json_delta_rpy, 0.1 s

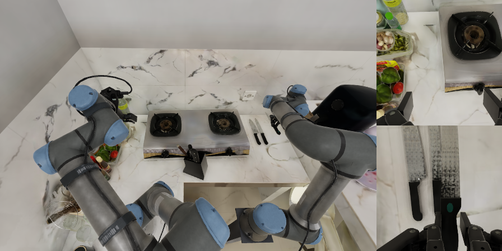R 583 -577 152, -1 1 -100, -4 -100 -1, 26. L 375 357 420, 47 -3 -88, -1 -100 2, 88. Camera -127 71 992, 64 -3 -77, -2 -100 2

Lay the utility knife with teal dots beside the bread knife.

{"right": {"position": {"x": 4.4, "y": -6.0, "z": -25.7}, "rotation": {"roll": -0.2, "pitch": -2.4, "yaw": 0.5}, "grip": 0.00}}
